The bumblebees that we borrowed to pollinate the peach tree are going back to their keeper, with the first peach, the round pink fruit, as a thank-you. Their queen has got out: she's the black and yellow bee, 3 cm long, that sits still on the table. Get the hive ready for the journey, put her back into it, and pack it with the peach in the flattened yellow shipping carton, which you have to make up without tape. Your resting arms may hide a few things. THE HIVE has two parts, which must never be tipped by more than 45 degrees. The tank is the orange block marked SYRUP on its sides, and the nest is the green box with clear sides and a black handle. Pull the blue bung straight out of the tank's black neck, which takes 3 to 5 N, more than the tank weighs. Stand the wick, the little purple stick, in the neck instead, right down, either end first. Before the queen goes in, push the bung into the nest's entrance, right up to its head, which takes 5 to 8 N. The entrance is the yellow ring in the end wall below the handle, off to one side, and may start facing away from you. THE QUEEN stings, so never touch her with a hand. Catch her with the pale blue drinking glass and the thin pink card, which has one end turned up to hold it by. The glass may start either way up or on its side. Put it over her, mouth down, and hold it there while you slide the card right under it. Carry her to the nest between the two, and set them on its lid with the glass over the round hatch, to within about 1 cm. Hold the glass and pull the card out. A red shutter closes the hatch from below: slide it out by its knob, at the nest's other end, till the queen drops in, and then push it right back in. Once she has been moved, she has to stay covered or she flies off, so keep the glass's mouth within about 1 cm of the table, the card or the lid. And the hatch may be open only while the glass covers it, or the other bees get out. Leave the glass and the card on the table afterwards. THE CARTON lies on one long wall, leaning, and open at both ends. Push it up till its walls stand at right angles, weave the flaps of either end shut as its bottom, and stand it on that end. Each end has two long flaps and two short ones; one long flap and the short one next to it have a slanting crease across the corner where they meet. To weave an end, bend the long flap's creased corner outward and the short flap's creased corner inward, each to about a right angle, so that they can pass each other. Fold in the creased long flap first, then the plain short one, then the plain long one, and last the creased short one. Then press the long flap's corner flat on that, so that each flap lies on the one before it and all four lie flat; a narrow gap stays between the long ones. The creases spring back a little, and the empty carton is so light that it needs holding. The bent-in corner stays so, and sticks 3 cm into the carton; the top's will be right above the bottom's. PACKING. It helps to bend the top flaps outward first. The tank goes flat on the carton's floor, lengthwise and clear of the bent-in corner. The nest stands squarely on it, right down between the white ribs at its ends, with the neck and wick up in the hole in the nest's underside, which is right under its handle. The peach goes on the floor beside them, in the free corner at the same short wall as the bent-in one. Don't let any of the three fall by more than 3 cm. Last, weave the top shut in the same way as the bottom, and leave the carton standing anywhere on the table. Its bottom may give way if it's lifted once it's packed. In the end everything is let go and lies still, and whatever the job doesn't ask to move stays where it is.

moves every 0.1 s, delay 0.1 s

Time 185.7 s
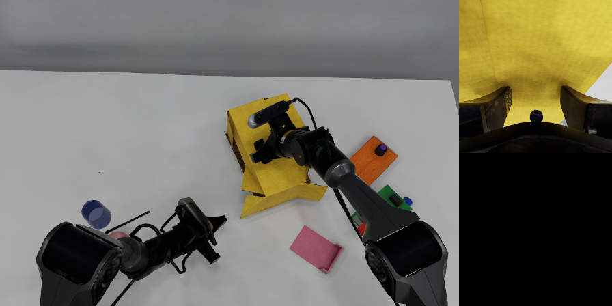C565 R528727366475586545413500450053 L504736320572548551442501581000

R493508493498498499500 L528522501500498500500
R493508493498498499500 L530528506
R494508493498498499500 L531529510
R494508493498498499500 L532529513
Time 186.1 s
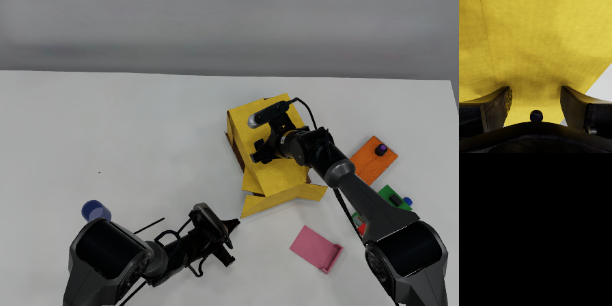C565 R528727366475586545413500450053 L512743321570548553440501580000

R494508493498498499500 L532529513499499500500
R494508493498498499500 L521520507
R494508493498498499500 L510513501
R494508493498498499500 L497507506
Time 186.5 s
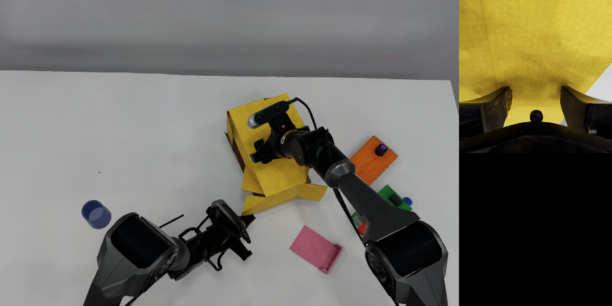C565 R528727366475586545413500450053 L521749325570546554438501579000

R493508493498498499500 L491505514
R494509493498498499500 L489504519
R494509493498498499500 L489505520
R494508493498498499500 L493505521
